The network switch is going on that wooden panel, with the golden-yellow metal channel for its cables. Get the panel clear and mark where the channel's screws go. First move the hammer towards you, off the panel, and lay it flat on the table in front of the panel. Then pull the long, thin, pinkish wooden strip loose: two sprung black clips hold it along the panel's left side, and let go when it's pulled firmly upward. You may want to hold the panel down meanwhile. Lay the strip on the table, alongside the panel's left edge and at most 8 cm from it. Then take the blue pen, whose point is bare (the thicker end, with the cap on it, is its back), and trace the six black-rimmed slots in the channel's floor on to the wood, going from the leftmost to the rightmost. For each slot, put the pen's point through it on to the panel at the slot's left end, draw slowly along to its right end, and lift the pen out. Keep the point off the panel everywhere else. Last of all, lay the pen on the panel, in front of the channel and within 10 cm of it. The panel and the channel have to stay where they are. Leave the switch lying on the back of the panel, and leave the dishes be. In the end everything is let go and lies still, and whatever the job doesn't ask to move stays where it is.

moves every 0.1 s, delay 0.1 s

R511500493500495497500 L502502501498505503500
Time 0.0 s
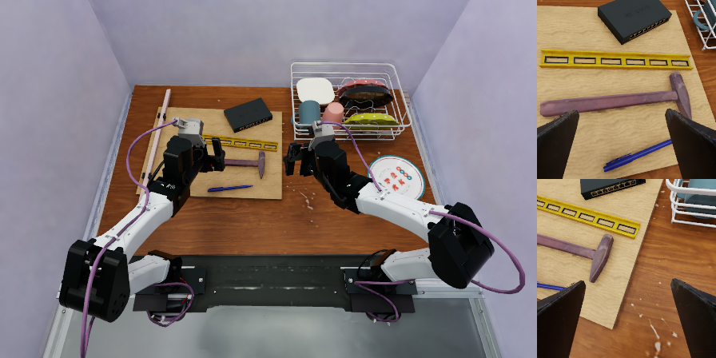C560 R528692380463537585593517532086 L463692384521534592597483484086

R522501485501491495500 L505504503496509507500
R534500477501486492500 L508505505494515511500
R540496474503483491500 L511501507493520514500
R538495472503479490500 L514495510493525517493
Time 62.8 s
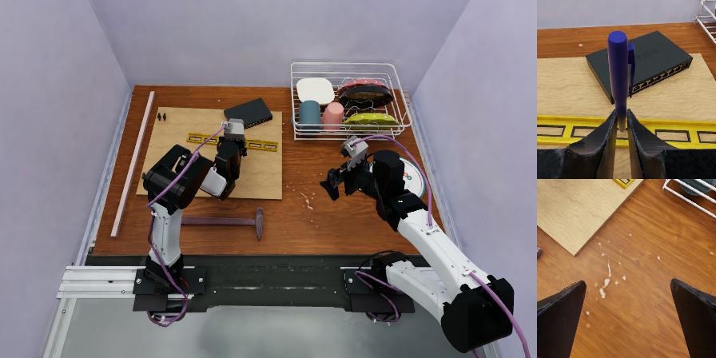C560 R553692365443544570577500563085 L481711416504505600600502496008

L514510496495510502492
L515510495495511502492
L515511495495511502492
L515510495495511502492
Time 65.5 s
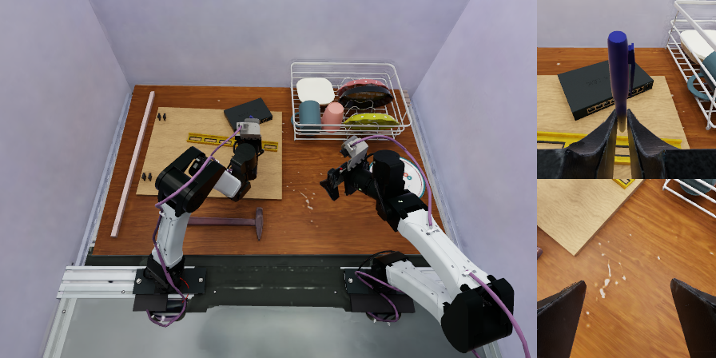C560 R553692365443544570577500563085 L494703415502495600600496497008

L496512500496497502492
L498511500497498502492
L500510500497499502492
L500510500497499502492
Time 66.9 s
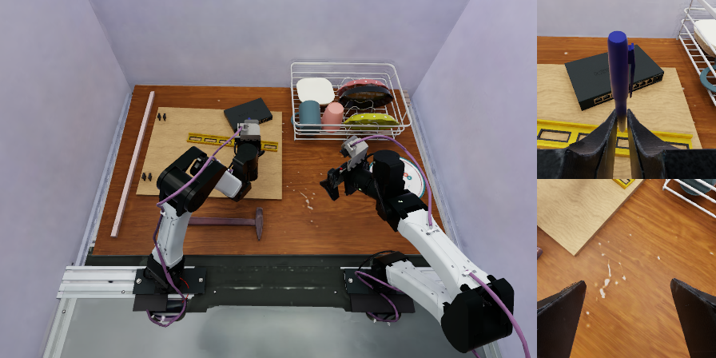C560 R553692365443544570577500563085 L492707415499500600600498501008

L504516498494504505492
L502516498494503505492
L501515497494502505492
L505512498495504504492
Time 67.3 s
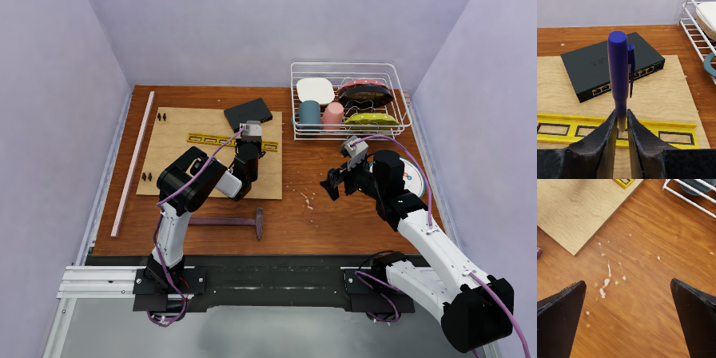C560 R553692365443544570577500563085 L493711414500505600600502500008

L509510498496507503492
L511510497496508503492
L512510497496509503492
L514510496496510503492
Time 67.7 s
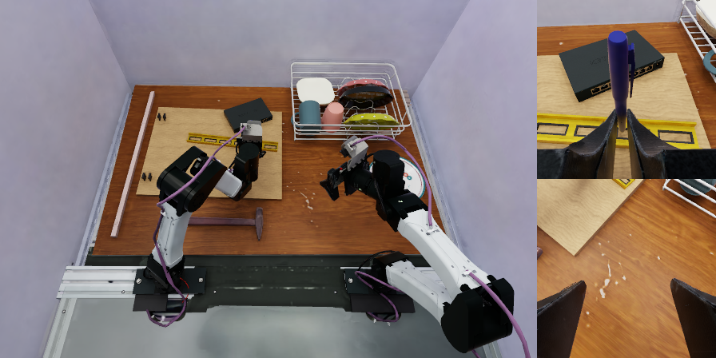C560 R553692365443544570577500563085 L493711415501506600600502499008

L514510496496511503492
L515510496496511503492
L516510495496512503492
L516511495496512502492
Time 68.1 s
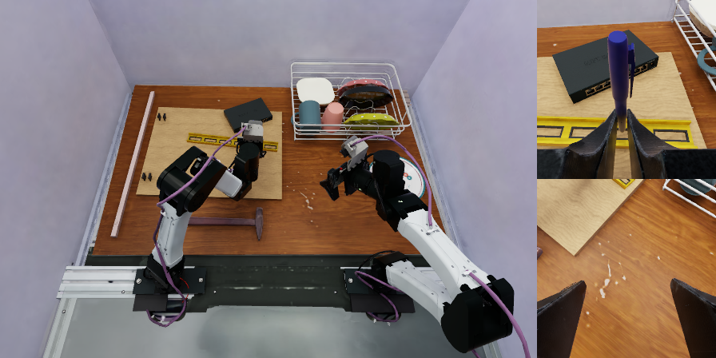C560 R553692365443544570577500563085 L495711415505506600600502495008

L516511495496512502492
L517511494496512502492
L517511494496513502492
L517511494496513502492
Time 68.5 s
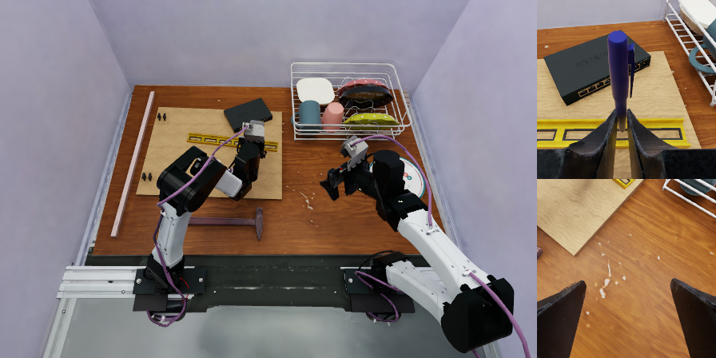C560 R553692365443544570577500563085 L497711415509506599600502491008

L518511493496513502492
L518511493496513502492
L519511492496514502492
L519512492496514502492
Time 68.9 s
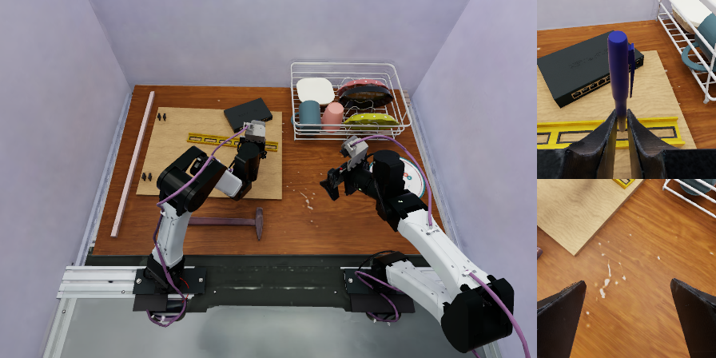C560 R553692365443544570577500563085 L499711414513506599599502487008

L519512491496513502492
L515508493497511501492
L512505494499509500492
L511502495500507500492
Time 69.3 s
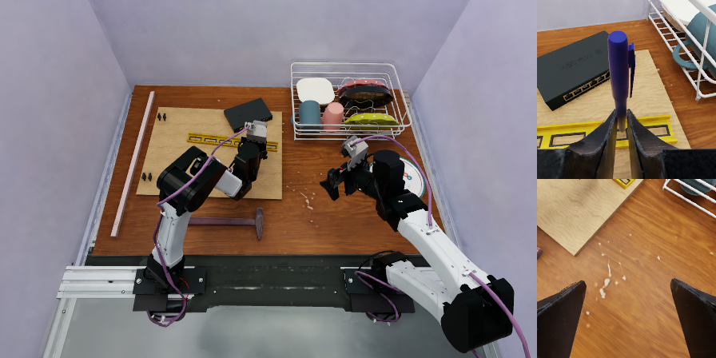C560 R553692365443544570577500563085 L501711414517506598598502483008

L509499496501506499492
L506488498505504496492
L506477499509503493492
L507474500511501492492
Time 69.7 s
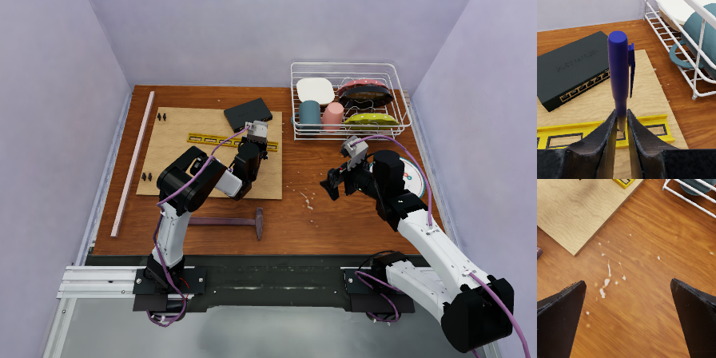C560 R553692365443544570577500563085 L501711414519506598598501481008

L508472501512500491492
L510479500509494492492
L510486501505487494492
L508493500502483496492
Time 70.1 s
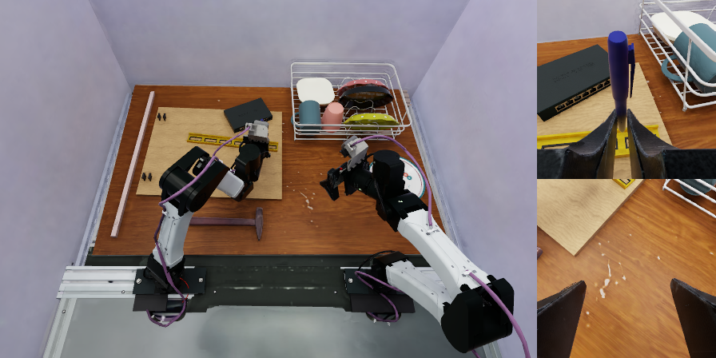C560 R553692365443544570577500563085 L504707414518499598598498482008

L504500498499481498492
L496506497497483500492
L491509498496487502492
L490508499497491502492
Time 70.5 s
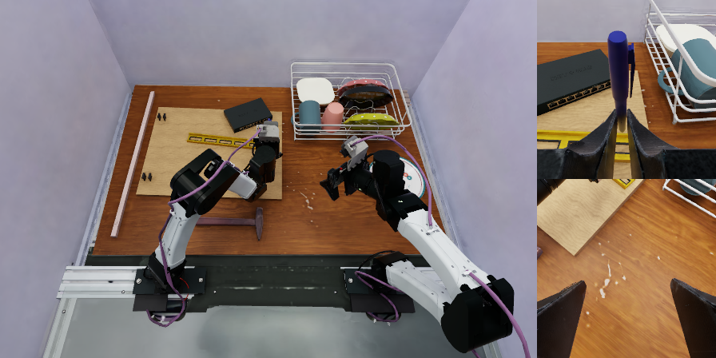C560 R553692365443544570577500563085 L508705414504497600600495495008

L492505500498494501492
L495503500499497501492
L497502500
L498502500
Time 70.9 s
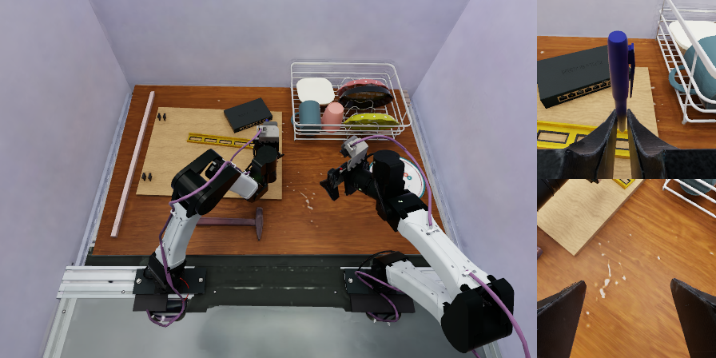C560 R553692365443544570577500563085 L506706414499499600600496501008

L499502500
hold
hold
hold
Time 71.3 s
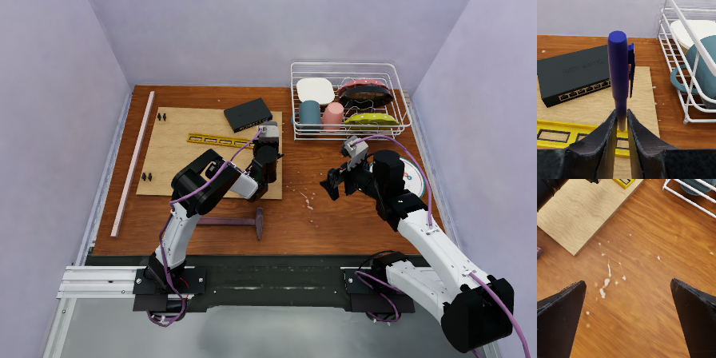C560 R553692365443544570577500563085 L506706414498499600600496502008

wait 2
L503506499498502503492
L505513498495504505492
L505516498494504506492
L504516497494504506492
L503514497494504506492
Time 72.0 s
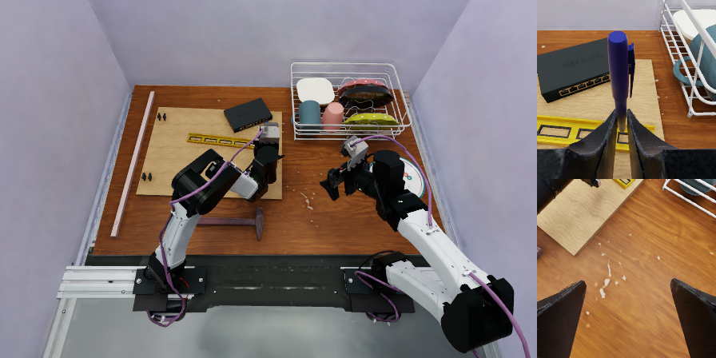C560 R553692365443544570577500563085 L506709413499503600600500501008

L503513497494503505492
L506510498496505504492
L510510497496507504492
L511510497496509504492
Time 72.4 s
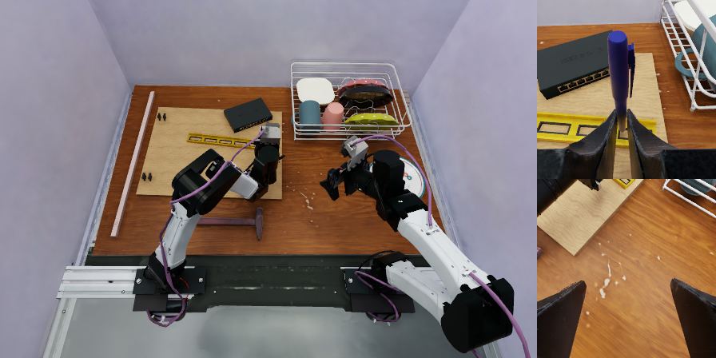C560 R553692365443544570577500563085 L506711413499505600600502501008

L513510497496510503492
L515510496496511503492
L517510496496512502492
L519510496496513502492
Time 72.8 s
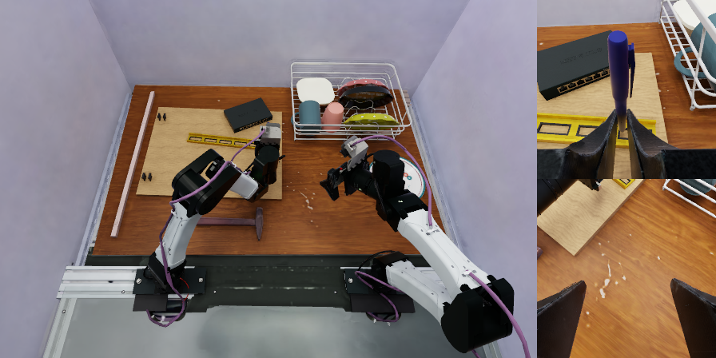C560 R553692365443544570577500563085 L506711413500505600600503500008

L521511495496514502492
L521511495496514502492
L521511495496514502492
L521511494496514501492
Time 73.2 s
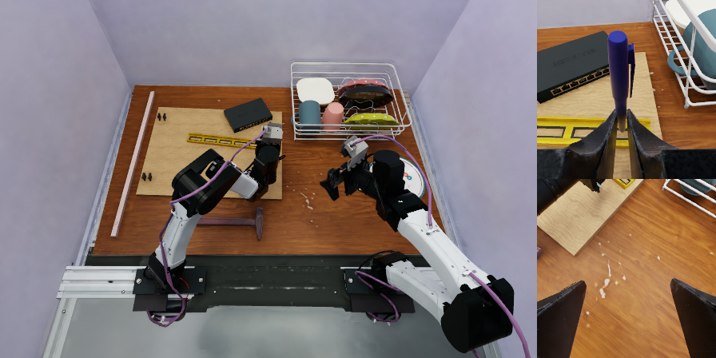C560 R553692365443544570577500563085 L508711413504505600600503496008

L520511494495514501492
L520511494495514501492
L521511493495514501492
L521511493495515501492
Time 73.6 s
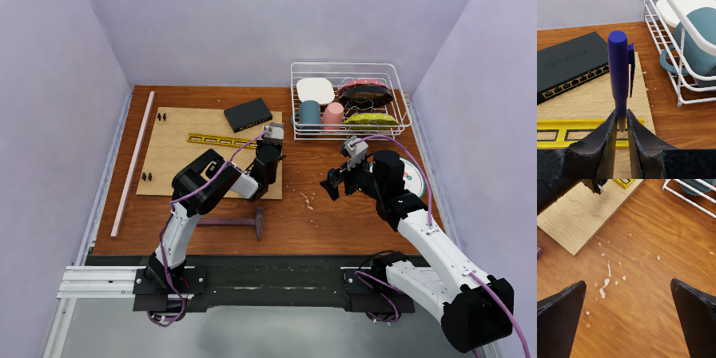C560 R553692365443544570577500563085 L510711413509505600600503491008

L521512492495514501492
L521512492495515501492
L522512491495515501492
L519509492497513500492
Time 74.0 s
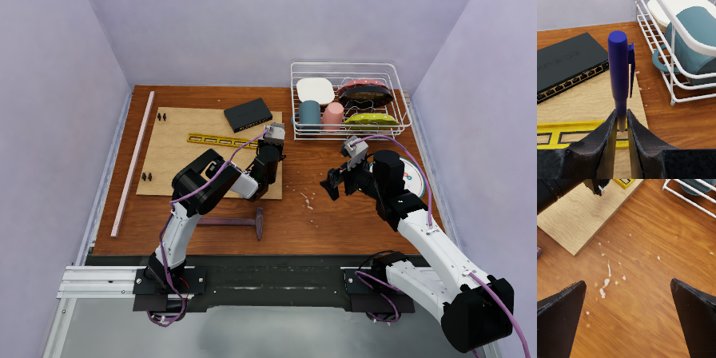C560 R553692365443544570577500563085 L512711413512505599599503487008

L517506493498512499492
L516503494499510499492
L512500495500508498492
L509490497504505494492
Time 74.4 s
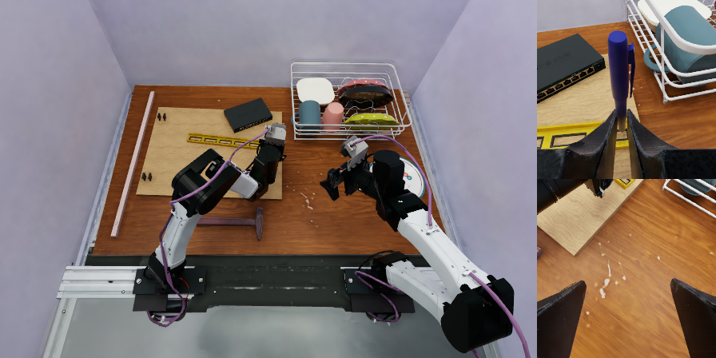C560 R553692365443544570577500563085 L514711413517505598598503483008

L508479499508504491492
L507472499510504489492
L506468499511503488492
L505474498509503490492
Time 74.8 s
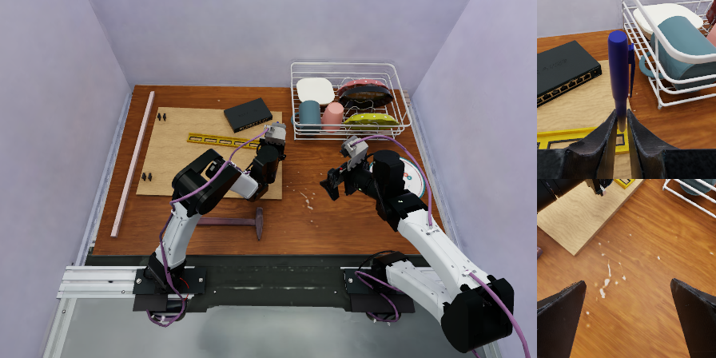C560 R553692365443544570577500563085 L515708413519501598598500481008

L504480498507502492492
L504485497505503494492
L504488497504503495492
L504490497503503496492
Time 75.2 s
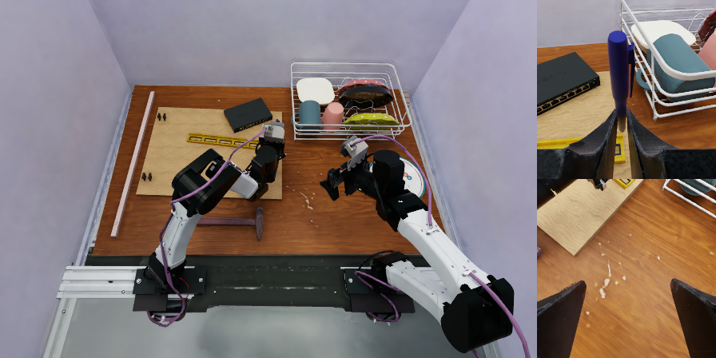C560 R553692365443544570577500563085 L516705413519496598598496481008

L503491497503502496492
L503492497503502497492
L502495497502502498492
L501498498
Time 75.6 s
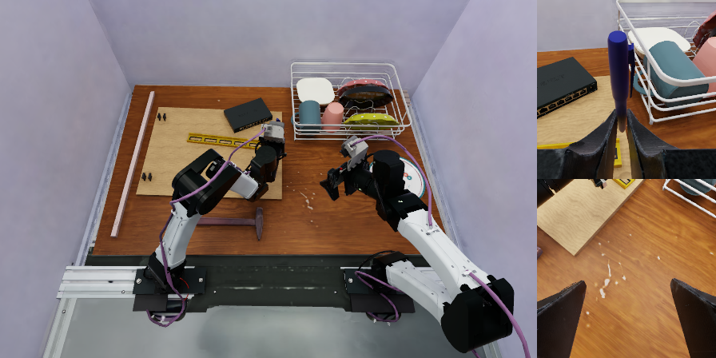C560 R553692365443544570577500563085 L516702413520492598598494480008

L500501498
L499502499
L498501499
hold
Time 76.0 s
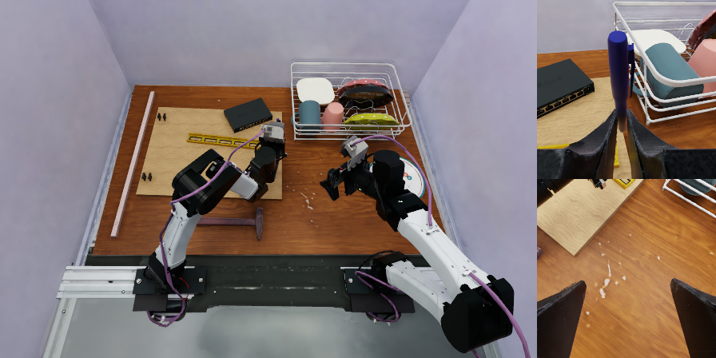C560 R553692365443544570577500563085 L517702413521492597597493478008

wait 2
L499498501
L500498501
L500495499497502504492
L500492498494505509492
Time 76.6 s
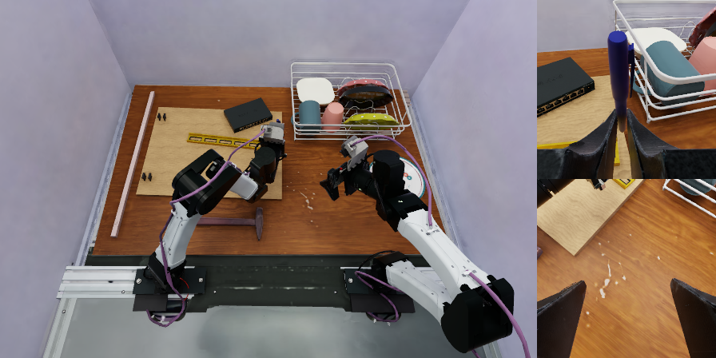C560 R553692365443544570577500563085 L517703413521492597597494478008

L497489496491509515492
L494485496489511519492
L488490495485514526492
L481500497482516532492
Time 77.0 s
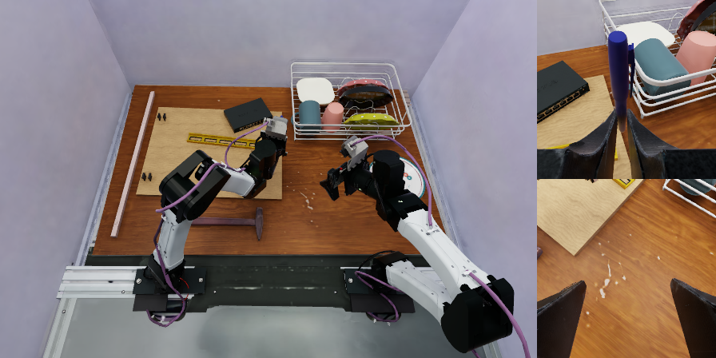C560 R553692365443544570577500563085 L518697410530500595595500470008

L475508497479518536492
L473509496479519537492
L469509494479520537492
L465509490478521537492
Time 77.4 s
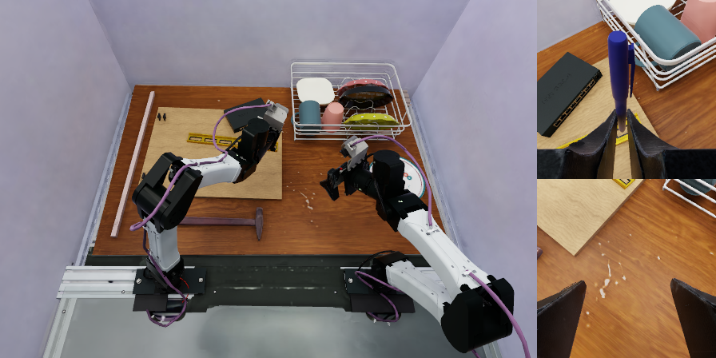C560 R553692365443544570577500563085 L512695410541526588587519454008

L462511489478522537492
L460511487478522536492
L459512485478523536492
L459515483477523536492
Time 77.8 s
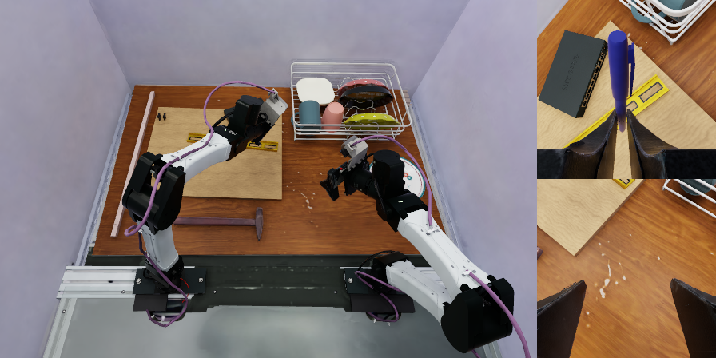C560 R553692365443544570577500563085 L502695409543554572569532435008

L459523482476523537492
L459535481474523538492
L457544478472523539492
L455543477472522539492
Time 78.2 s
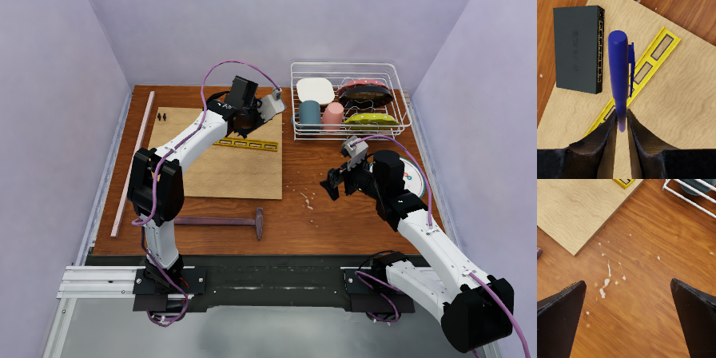C560 R553692365443544570577500563085 L494695408535576555544538419008

L454538478473522538492
L452533480475522538492
L450530481475521537492
L449529481475521537492
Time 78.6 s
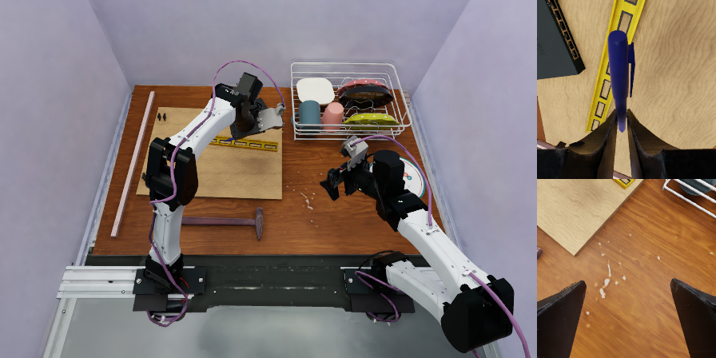C560 R553692365443544570577500563085 L486704405518593531516528406008

L451530481477519535492
L454530482478517532492
L459531483481515527492
L466530488484512523492
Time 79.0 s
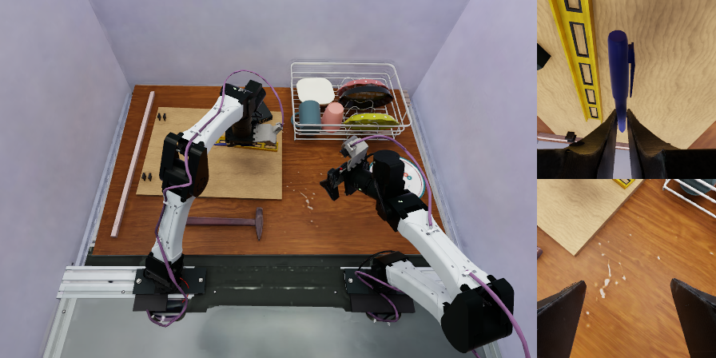C560 R553692365443544570577500563085 L476713401495599513495513401008

L473529491488509517492
L477532491490507514492
L480533490491505511492
L484533493493504509492
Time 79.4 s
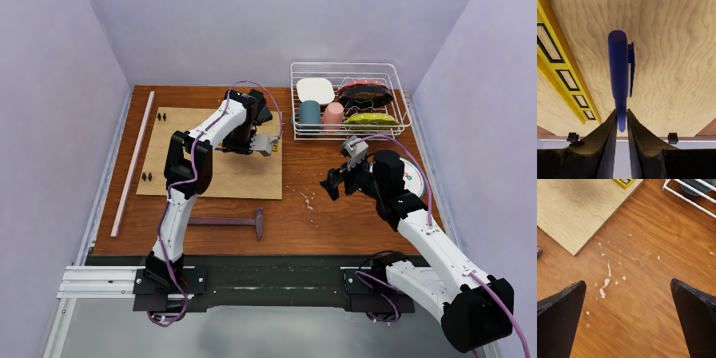C560 R553692365443544570577500563085 L472719400485599507487505401008

L487527496494503507492
L488524497495502506492
L488521497495502506492
L487519495494502506492
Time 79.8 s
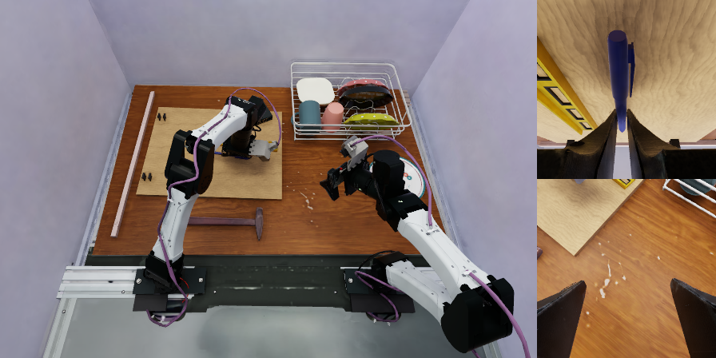C560 R553692365443544570577500563085 L472724400483598507486504401008

L487516494494502506492
L487514494493502506492
L486514493493502506492
L487512493493502506492
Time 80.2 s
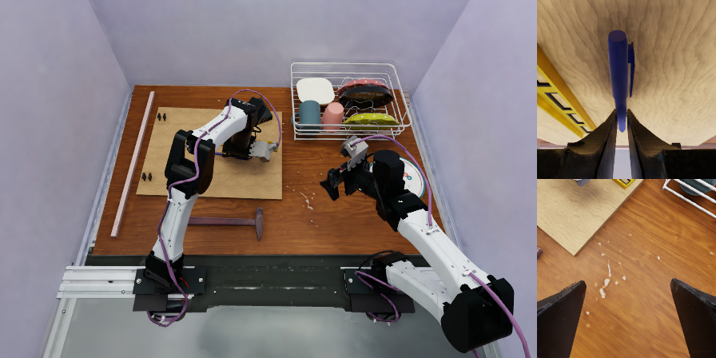C560 R553692365443544570577500563085 L472726400483598508485505401008

L487512493493502506492
L487511493493501506492
L489507494495501505492
L492501495497500503492
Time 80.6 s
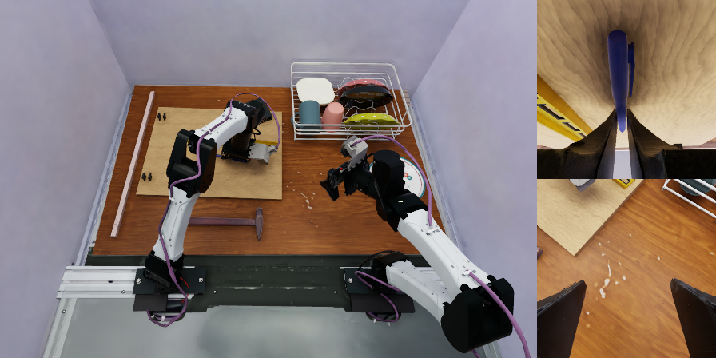C560 R553692365443544570577500563085 L470729400481598505484502401008

L494498496498500502492
L495498495498500502492
L496498496
L500499498
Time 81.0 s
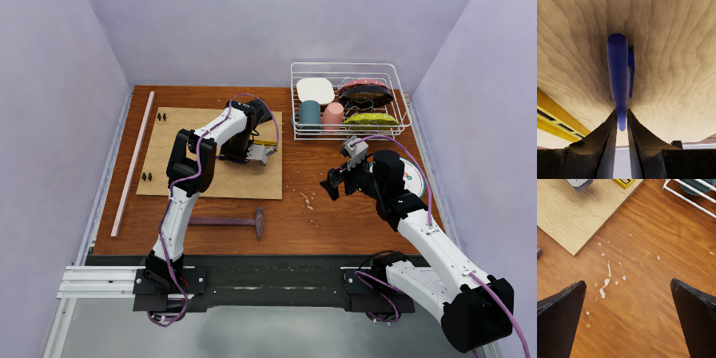C560 R553692365443544570577500563085 L468729399478598502484499401008

L503500500
L504500501
L504500501
L504500501
L503500501
L503500501
L502500502
L502499501501500499526
L501499501501500499526
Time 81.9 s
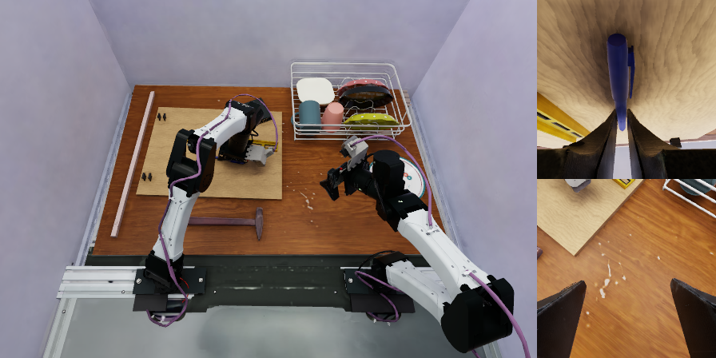C560 R553692365443544570577500563085 L468729398477597502484498401009

L501499501501500499523
L501498502
L502498503
L502498502
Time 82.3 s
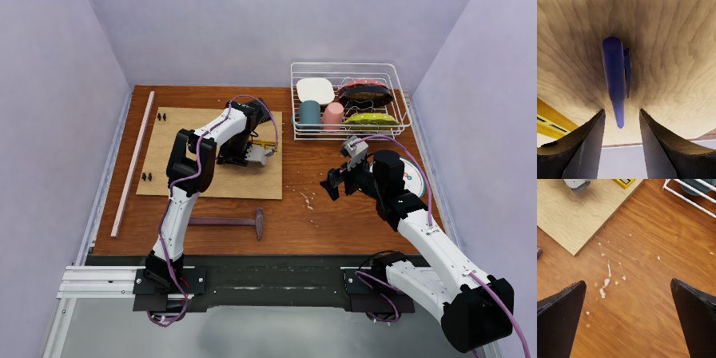C560 R553692365443544570577500563085 L467729398477597501484497401033

L502498502
L502489502
L501481501501499498500
L500472498501497494500
L499463496501496491500
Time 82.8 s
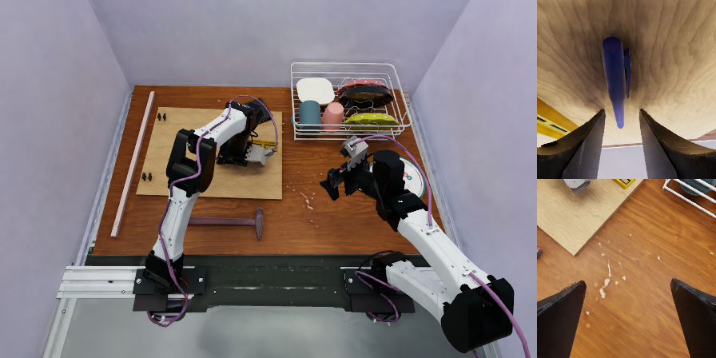C560 R553692365443544570577500563085 L468729398477597501484497401033

L497452491501493485500
L493445487501491481500
L490446481499488475500
L489453474497487472500
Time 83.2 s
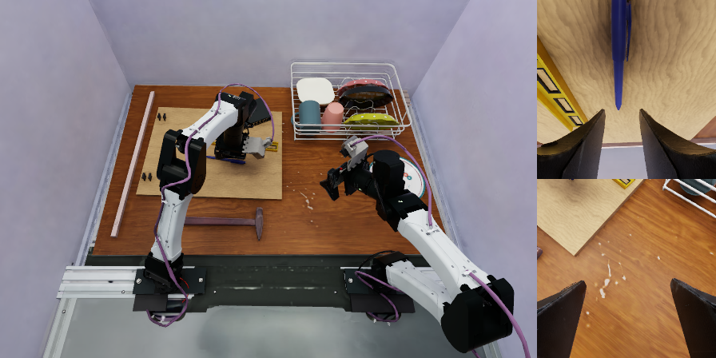C560 R553692365443544570577500563085 L467718397491600504489503401033

L491464469494488472500
L495472469494489472500
L500477473494490474500
L503479475495491476500
